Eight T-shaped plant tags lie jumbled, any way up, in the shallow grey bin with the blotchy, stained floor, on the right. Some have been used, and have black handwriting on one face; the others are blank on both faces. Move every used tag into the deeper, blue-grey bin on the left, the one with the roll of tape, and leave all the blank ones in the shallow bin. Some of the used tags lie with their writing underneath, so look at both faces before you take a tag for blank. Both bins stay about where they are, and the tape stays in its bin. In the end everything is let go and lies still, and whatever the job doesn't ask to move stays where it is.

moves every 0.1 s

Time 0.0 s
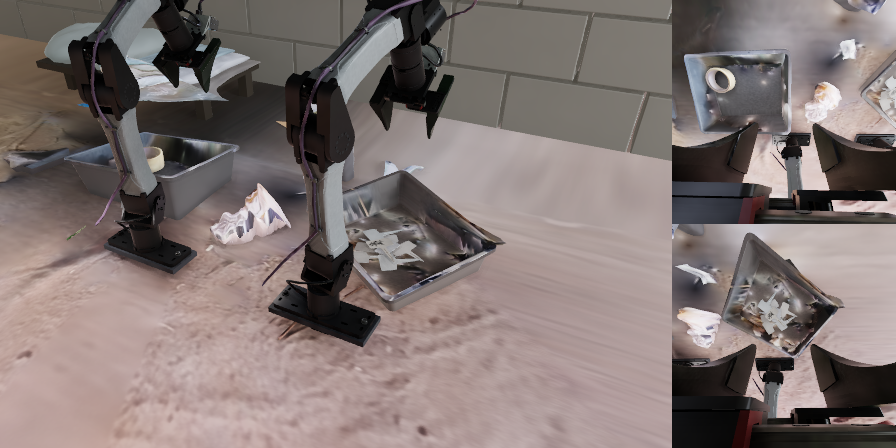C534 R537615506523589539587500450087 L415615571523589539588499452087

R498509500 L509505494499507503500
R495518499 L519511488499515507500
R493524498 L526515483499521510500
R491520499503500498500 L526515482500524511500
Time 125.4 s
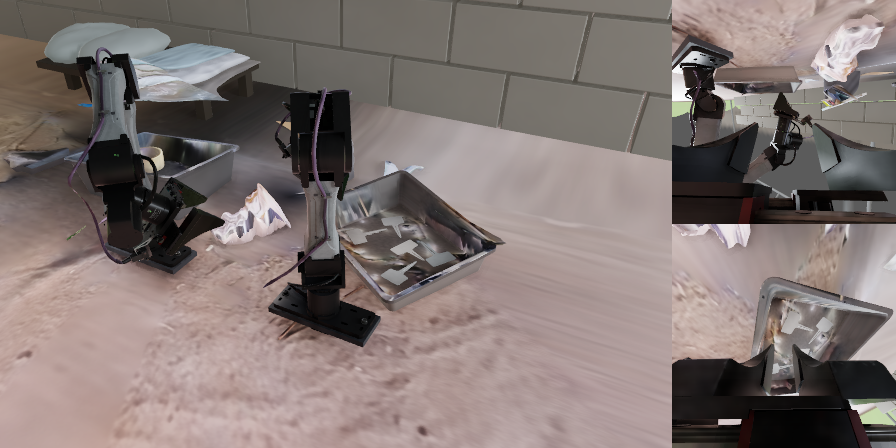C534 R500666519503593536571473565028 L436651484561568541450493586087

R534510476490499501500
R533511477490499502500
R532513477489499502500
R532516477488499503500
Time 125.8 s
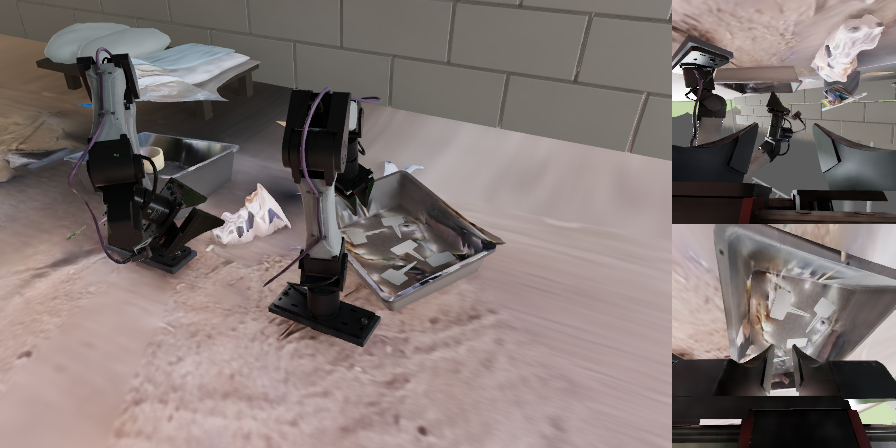C534 R514668515505595530574476562028 L436651484561568541450493586087

R531516477489498504500
R531515478489498505500
R530513479490498505500
R529512482491498506500
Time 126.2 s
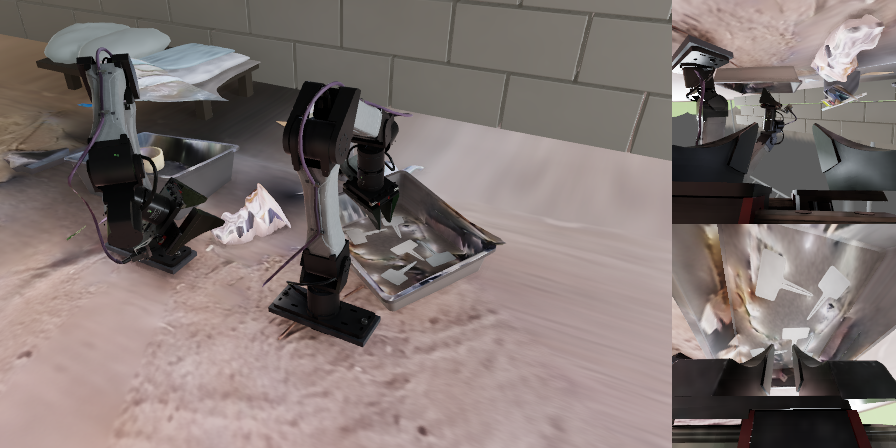C534 R527675509503598521578484561028 L436651484561568541450493586087

R530508485493499506500
R531504488494499506500
R519499493496498505500
R514503493497497505500
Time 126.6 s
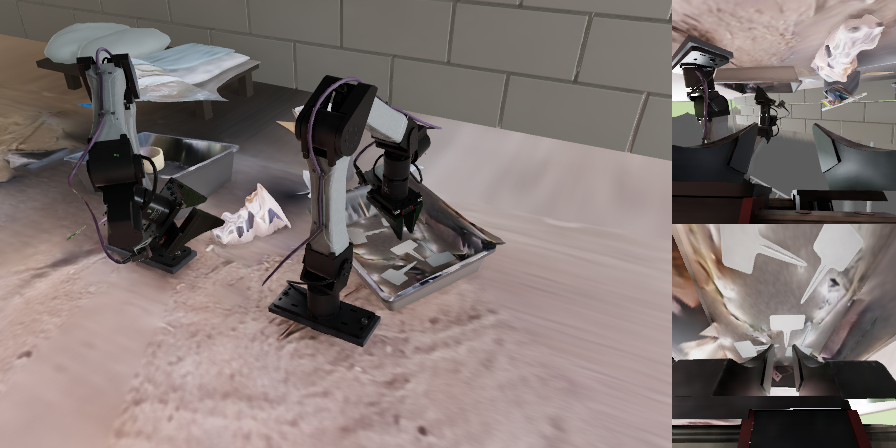C534 R538679506501599516580489559028 L436651484561568541450493586087

R509506493497497506500
R511509493497498506500
R508504496498499504500
R504503501500498503500
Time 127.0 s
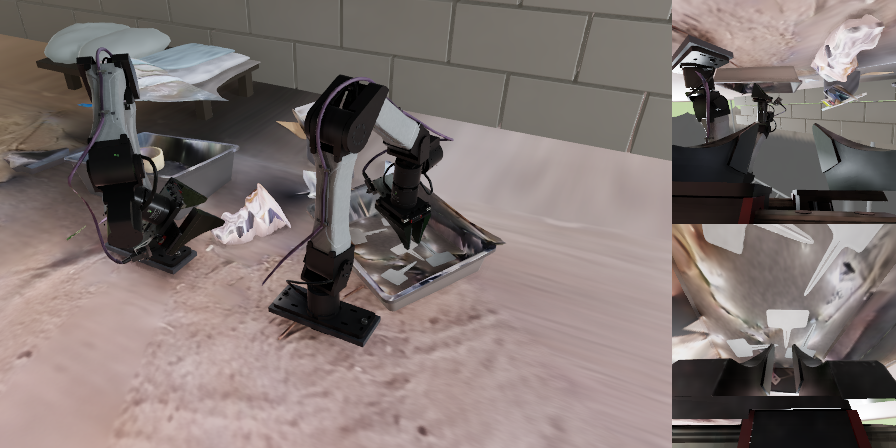C534 R541683503498599512581495559028 L436651484561568541450493586087

R501503504501498502500
R501505504
R499506502
R498507500500499503500
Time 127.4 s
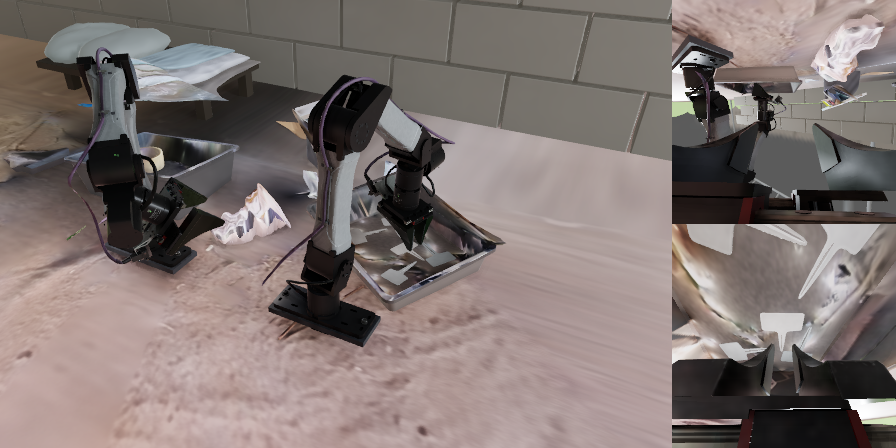C534 R543685504499599514580493559028 L436651484561568541450493586087

R497507498499499503500
R495509496498499504500
R494510495498499504500
R493508494498499504500
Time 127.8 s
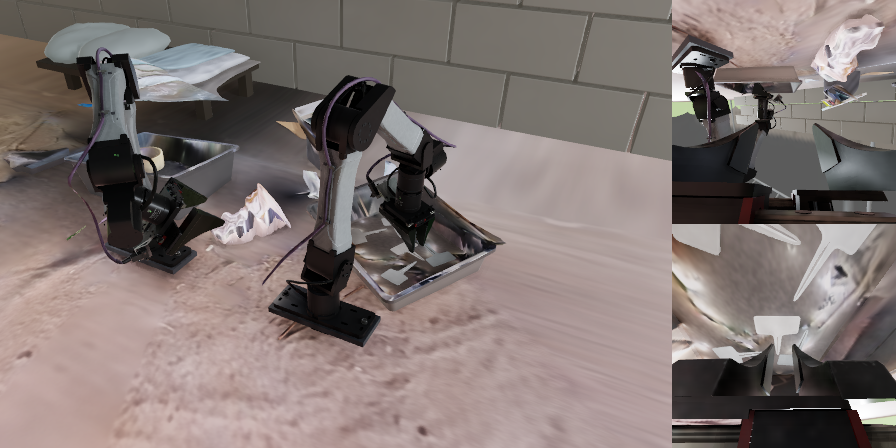C534 R545687505499599514580492559028 L436651484561568541450493586087

R492505494498499504500
R491503494498499504500
R491502494498499505500
R490502494498499505500
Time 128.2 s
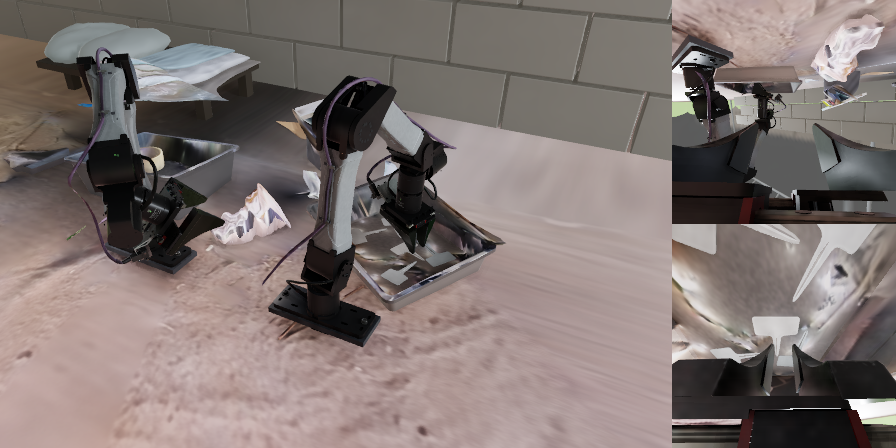C534 R545688505499599515580492559028 L436651484561568541450493586087

R490502493498499505500
R490502493497499504500
R491502493497500504500
R493501494497500503500
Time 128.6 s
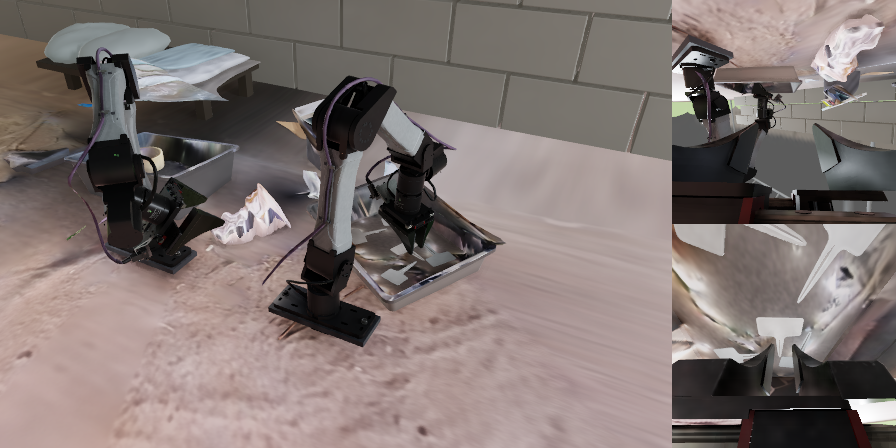C534 R544688504497599514580494560028 L436651484561568541450493586087

R495501496
R497501497
hold
hold
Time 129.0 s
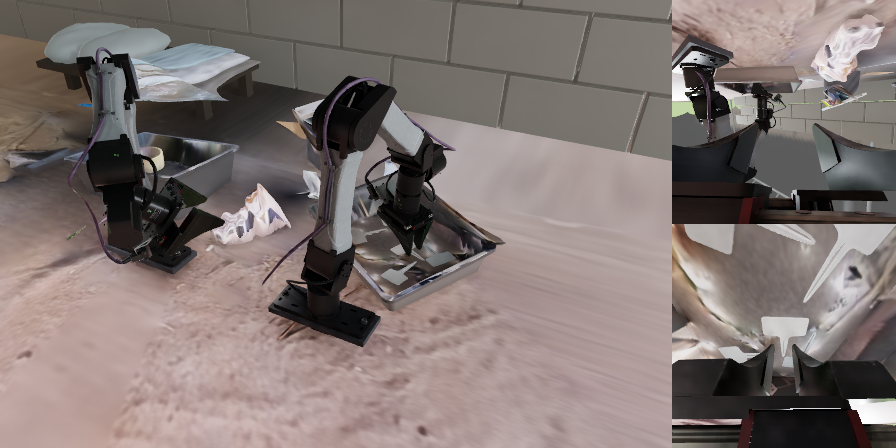C534 R543688503495599513580496560028 L436651484561568541450493586087

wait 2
R500503500
R500505501
R501506501
R503506503
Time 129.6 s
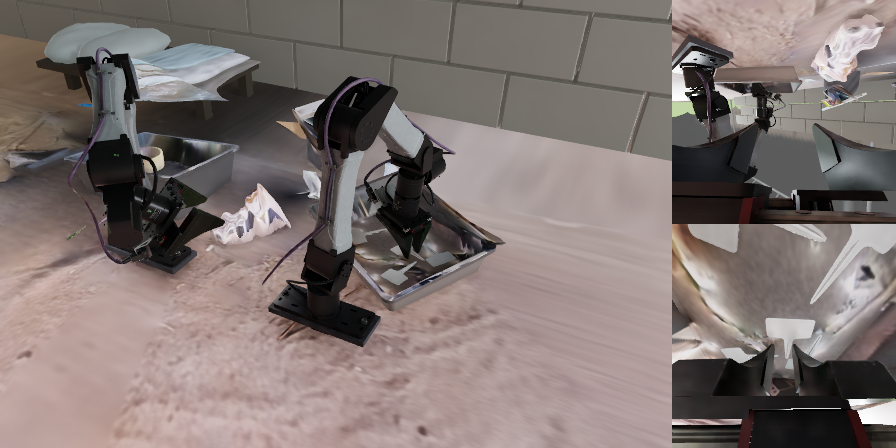C534 R542690502494599511580499560028 L436651484561568541450493586087

R504506504
R504507505502500498500
R505506505502500498471
R505506505502500498471
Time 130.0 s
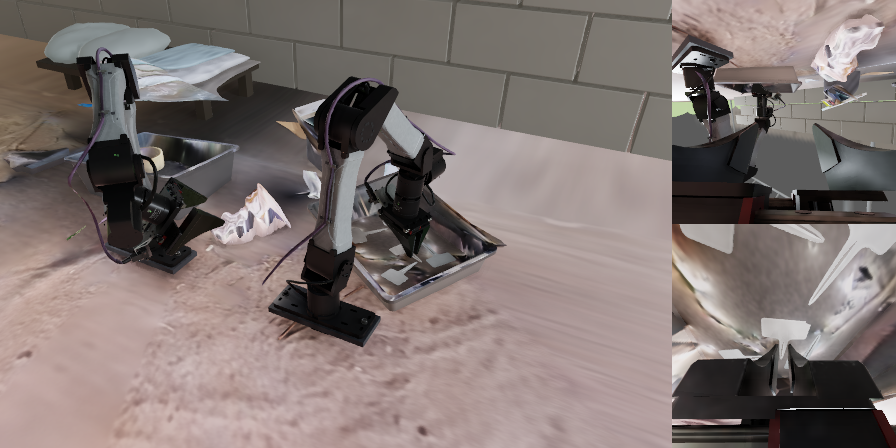C534 R542690503494599511580498560012 L436651484561568541450493586087

R502506503502500499485
R502505503502500499491
R502505503501500499491
R502505503501500499491
R501483502
R500461502502500500491
R493445502503501502491
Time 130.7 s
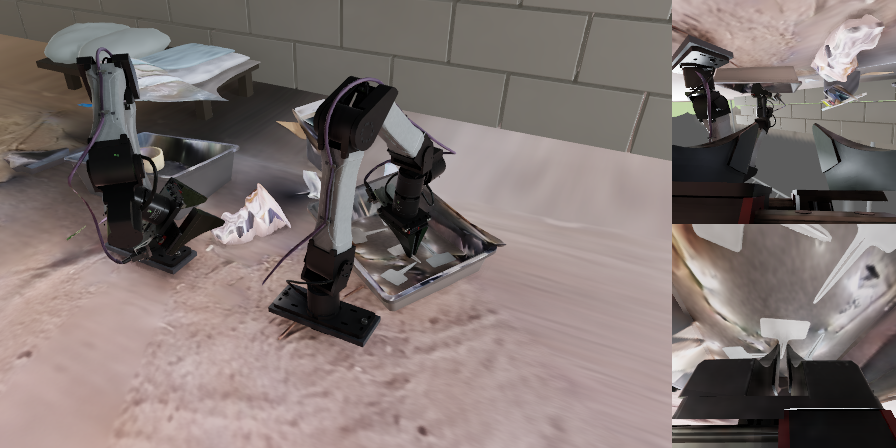C534 R541688502492599509580501560010 L436651484561568541450493586087

R490432506505502502491
R481438506507504505491
R471451502505507510491
R461464500504508514491
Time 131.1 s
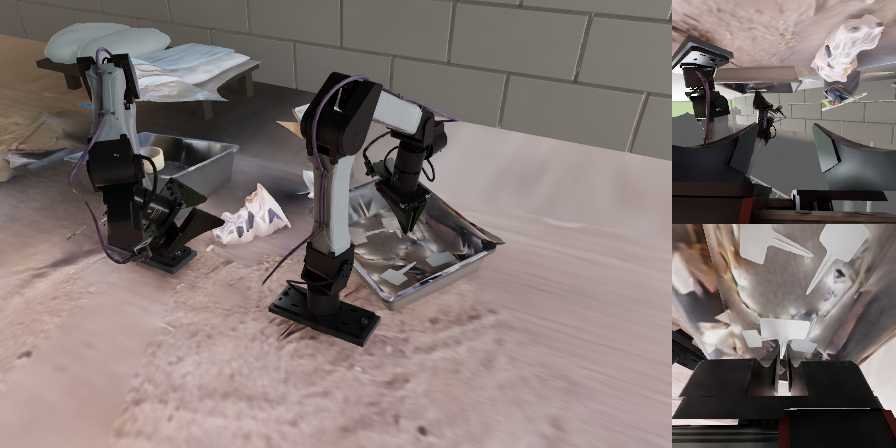C534 R537673502487598514582503557010 L436651484561568541450493586087

R457467502504508515491
R457466504505509515491
R458464506506509515491
R458463507506510515491
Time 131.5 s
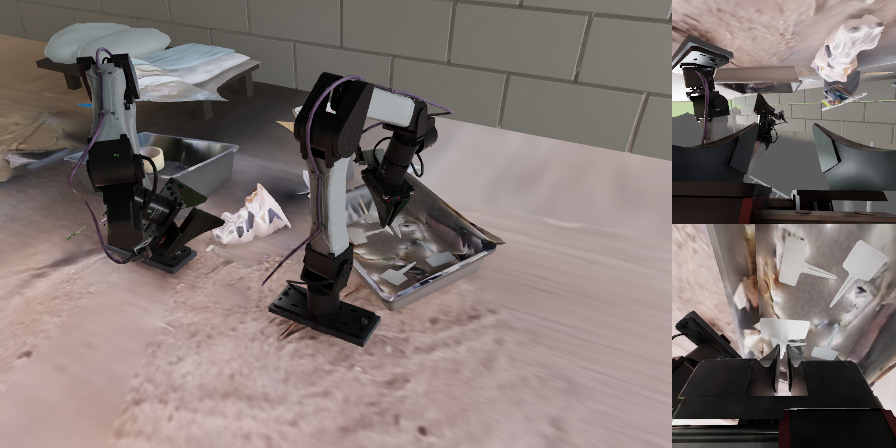C534 R524668502472595516584516552010 L436651484561568541450493586087

R457464506505510515491
R457464506504510516491
R457464505503510516491
R457464505502510517491
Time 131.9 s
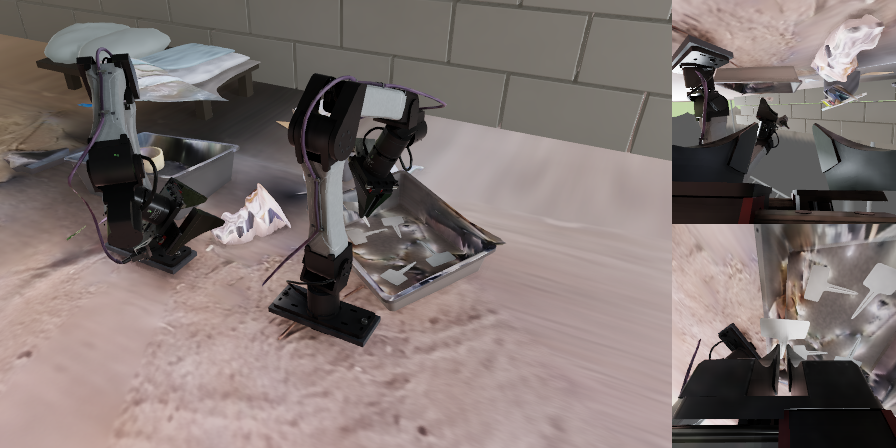C534 R512661502459589518584530545010 L436651484561568541450493586087

R456465505501509517491
R455464505500509517491
R455464504499509517491
R455463504499509517491
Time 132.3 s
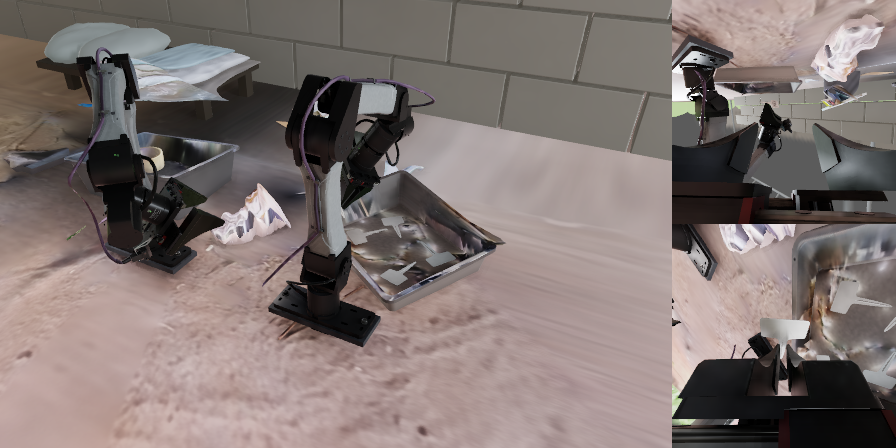C534 R500656502446582518581545538010 L436651484561568541450493586087

R456463503498509518491
R458464503498509517491
R462466503498508516491
R467469503499507513491
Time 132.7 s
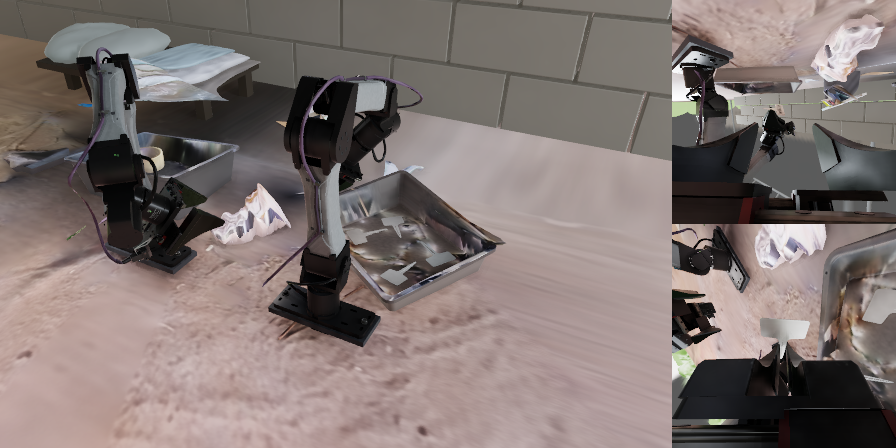C534 R489650502435574517575559530010 L436651484561568541450493586087

R477474503500506509491
R481476503501505508491
R483477503501504507491
R483478503502503506491
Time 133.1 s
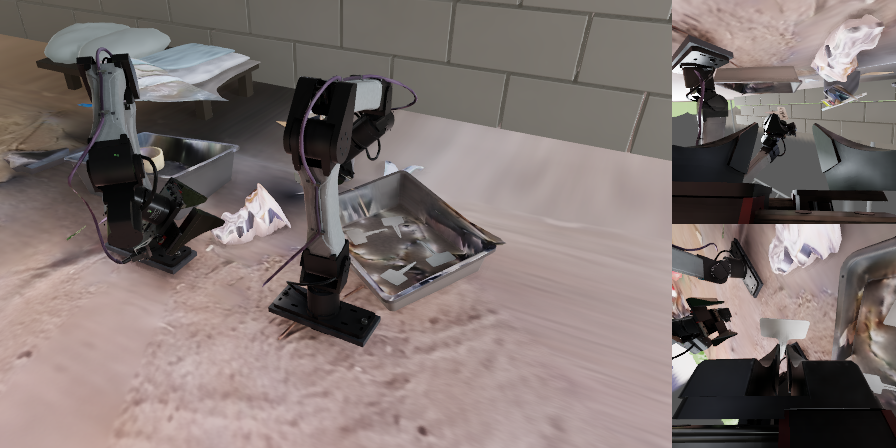C534 R484648502430569517571566525010 L436651484561568541450493586087

R484478503502503506491
R485479503502503505491
R486479503502503505491
R486480502502502505491
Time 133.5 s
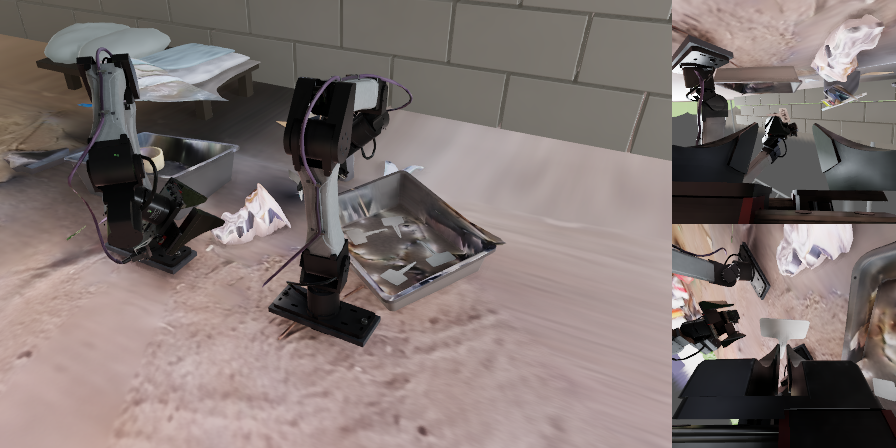C534 R481646503427567516569569521010 L436651484561568541450493586087

R487480502503502504491
R490481502504502503491
R493483502504502502491
R494484503505501502491
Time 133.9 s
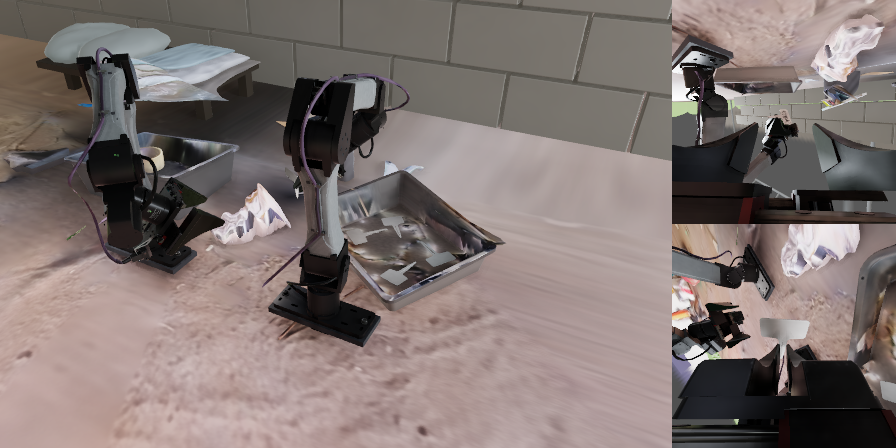C534 R479645503426565516567571520010 L436651484561568541450493586087

R495485503505501501491
R495485503505501501491
R496486503505501501491
R496487503505500501491
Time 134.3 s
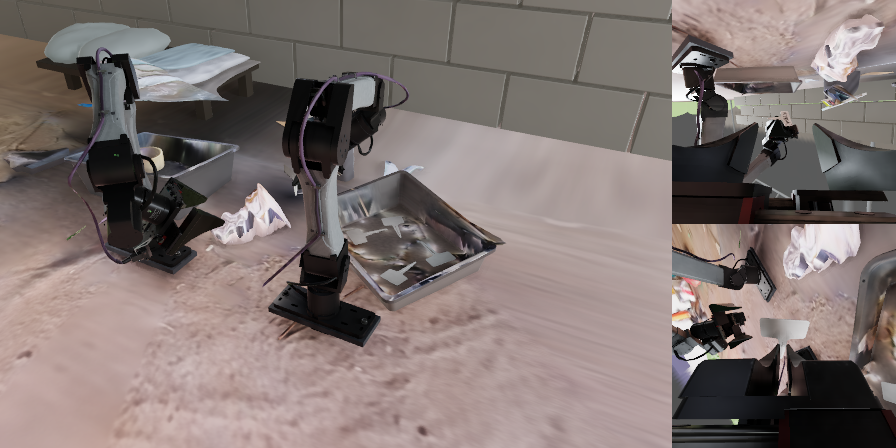C534 R479643503426565518567571521010 L436651484561568541450493586087

R498491502503500501491
R498496500
hold
hold
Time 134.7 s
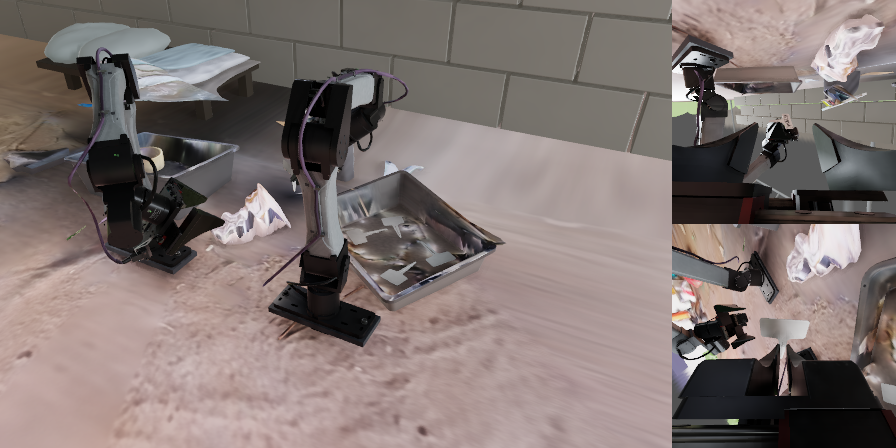C534 R478641503425564519567571522010 L436651484561568541450493586087

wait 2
R491501506503495494491
R481501513505490488491
R475502520509486483491
R478504528512487479491
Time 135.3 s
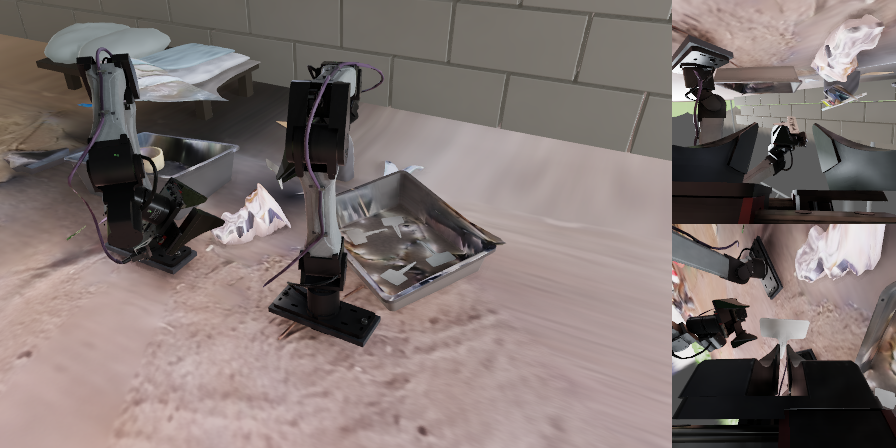C534 R469639504428568510567566535010 L436651484561568541450493586087

R482507532515490478491
R482509536516491477491
R481511540517492478491
R480511544519492478491
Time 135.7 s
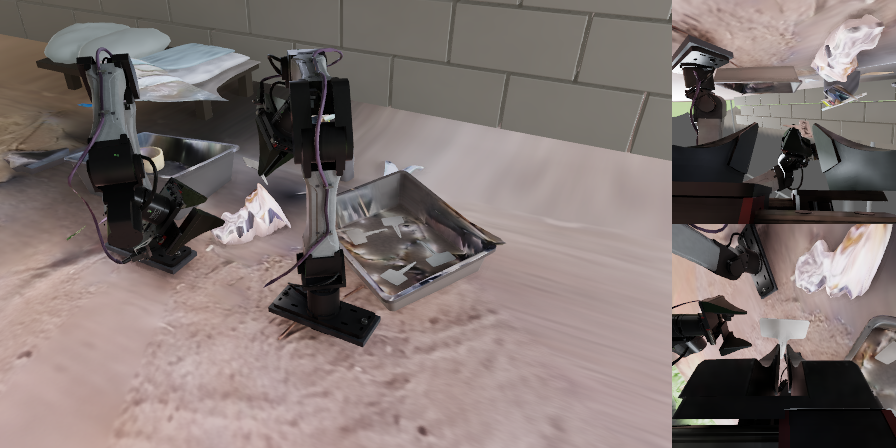C534 R459639508439579508569548554010 L436651484561568541450493586087

R479511546521493479491
R478510548523493480491
R476508550525494482491
R474507553527495483491
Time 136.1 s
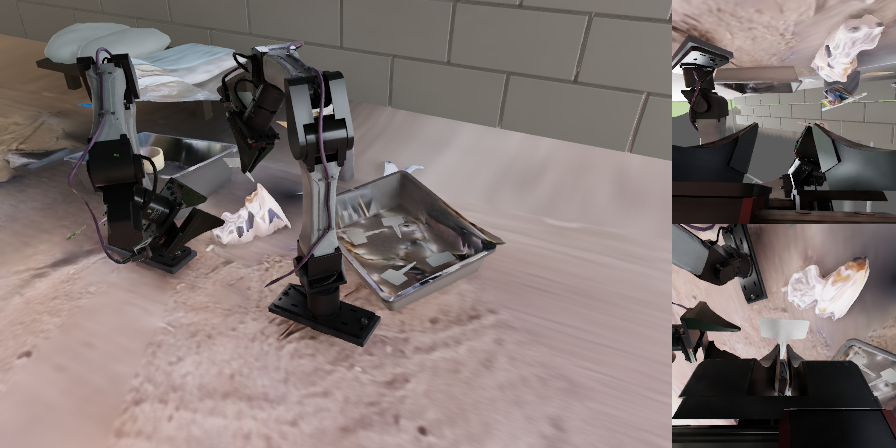C534 R449640515451586514566527570010 L436651484561568541450493586087

R472506554529495485491
R470504555530496487491
R469502557531496490491
R467499559533496492491
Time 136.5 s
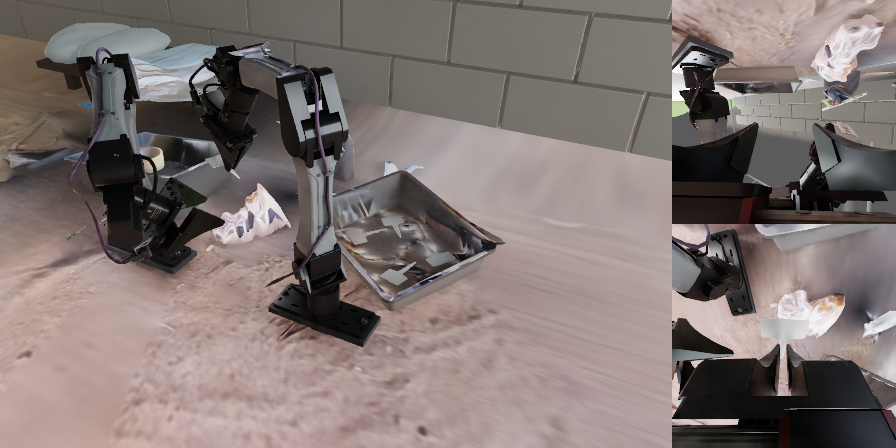C534 R439642522458587526560505580010 L436651484561568541450493586087

R466497560533497494491
R464496561533497496491
R464495562531498498491
R464494563529499500491
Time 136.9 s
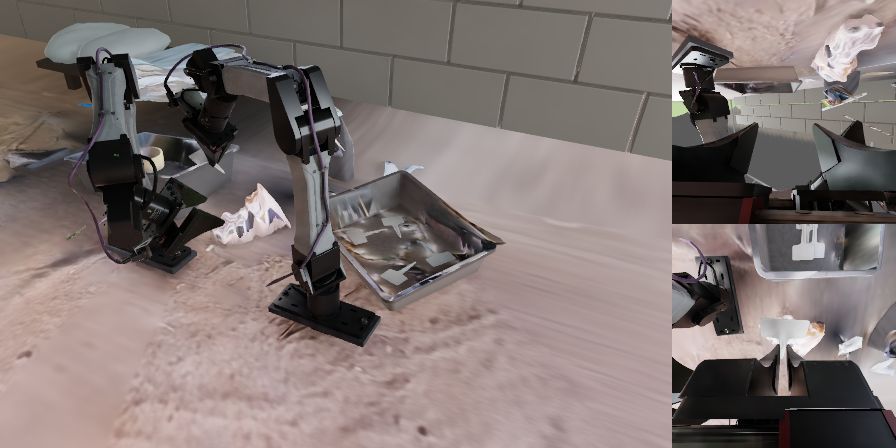C534 R428644531458582540554487583009 L436651484561568541450493586087

R464492563525500501491
R464489564523501502491
R465487564520502503491
R467488563517503503491
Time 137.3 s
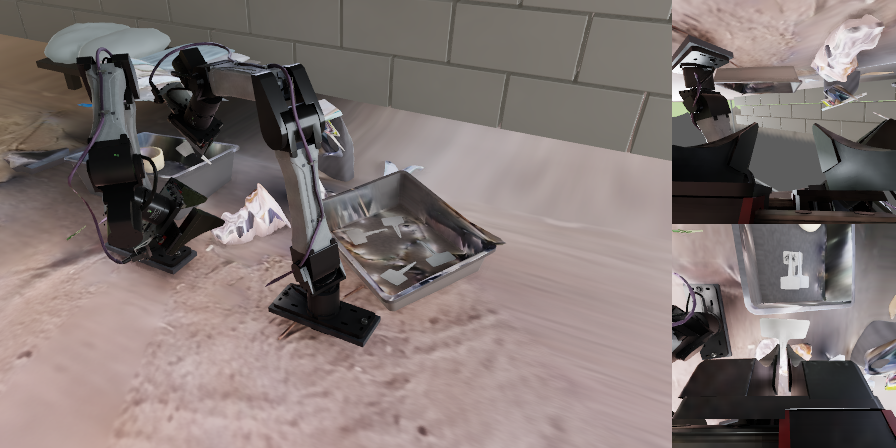C534 R418643543456576548552478582009 L436651484561568541450493586087

R468490561515503502491
R469493560513503502491
R471495558512503501491
R473498556511504500491
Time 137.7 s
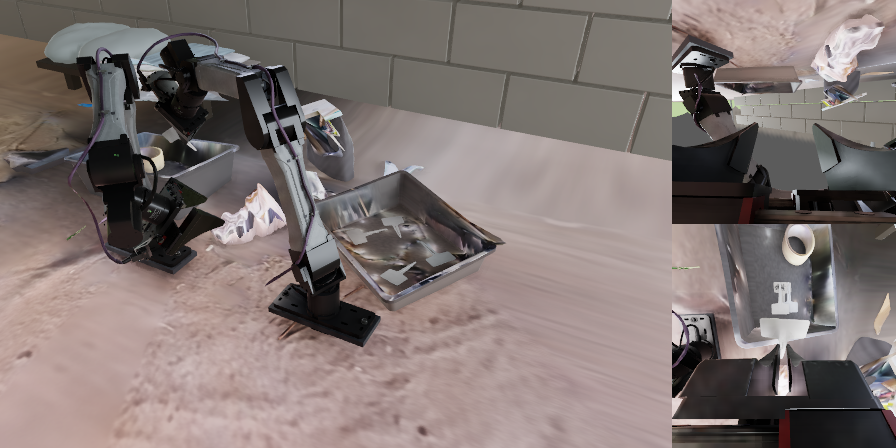C534 R408641557453571552553475581009 L436651484561568541450493586087

R475504554510504499491
R478510552508504499491
R481522548507504498491
R484531545506504497491
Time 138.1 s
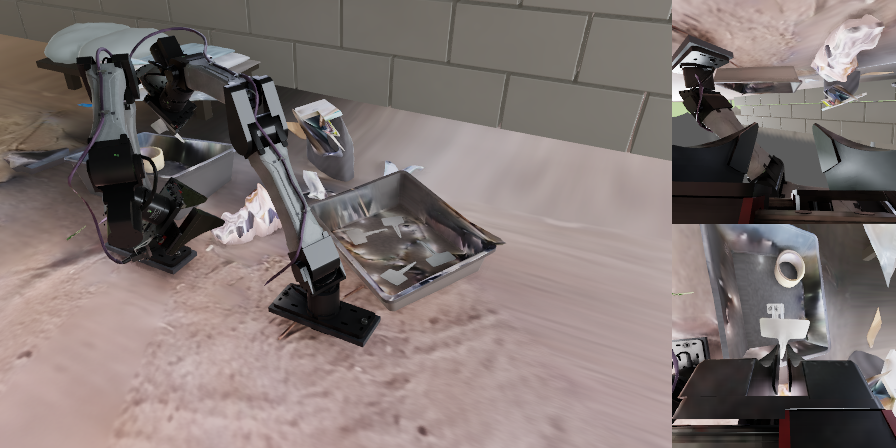C534 R399642568451567555554474580009 L436651484561568541450493586087

R487539542506504497491
R488541542506504497491
R489543540507504498491
R489541541508504499491
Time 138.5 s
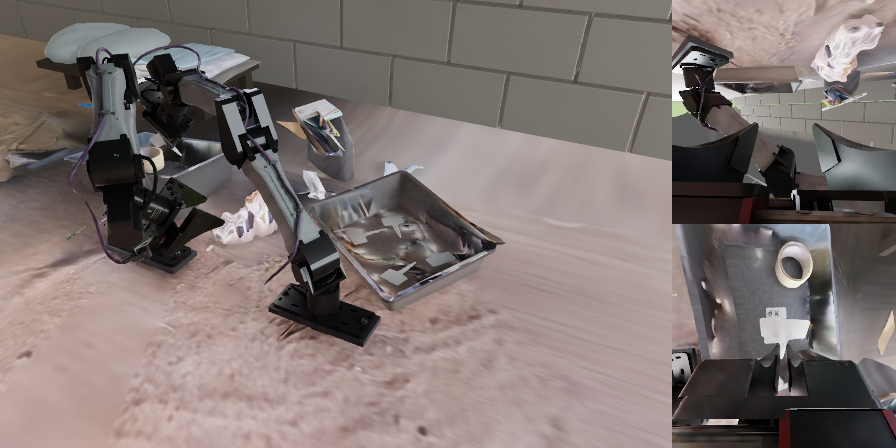C534 R394655573453571553553475581009 L436651484561568541450493586087

R492542537507504498491
R493541537508504499491
R495540533508504498491
R497537530507503498491
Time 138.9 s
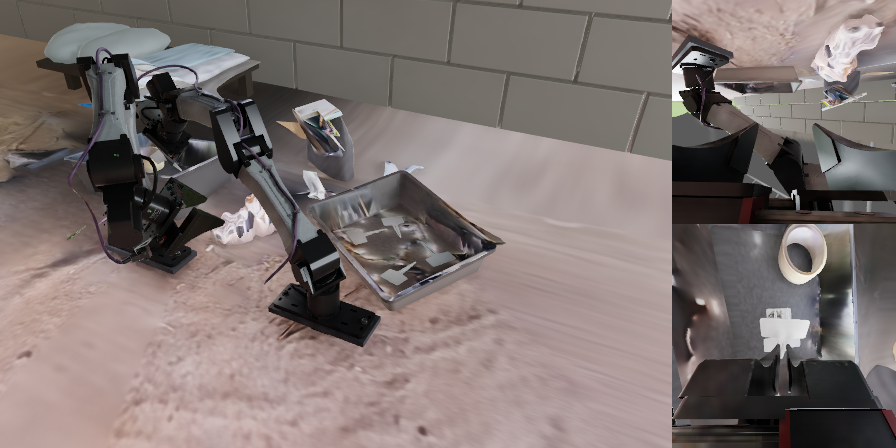C534 R392667576454573551552476582009 L436651484561568541450493586087

R498533529508503498491
R500523528508504499491
R500518527509504500491
R500516527509504500491
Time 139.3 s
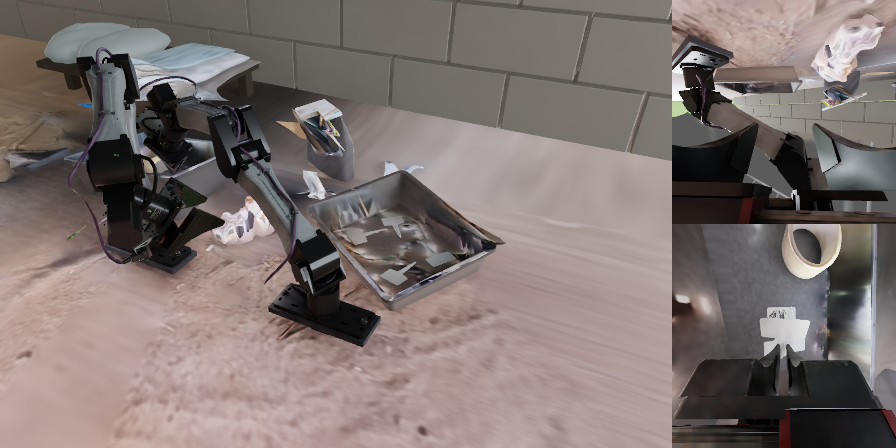C534 R391673577455574550552476582009 L436651484561568541450493586087

R500518527509504500491
R501521526508504499491
R501522525507504499491
R501520525507504499491
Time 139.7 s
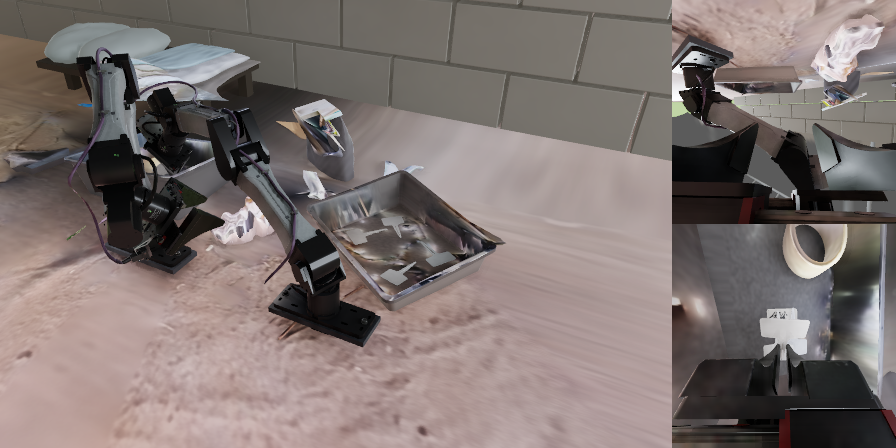C534 R391677578455575549552476582009 L436651484561568541450493586087

R501517525508504499491
R502517523507503499491
R503516522507504499491
R504513522508504499491
